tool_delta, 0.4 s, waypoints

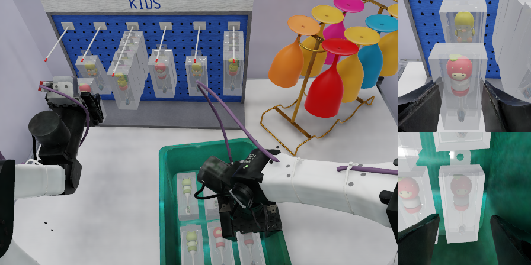R 84 690 292, 8 97 23, 99 -10 8, 62. L -305 537 588, 3 -14 99, 100 -1 -3, 47. Camera 751, -3 76 65, 100 4 0

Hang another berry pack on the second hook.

R500500500500500500499 L532503508497512501488
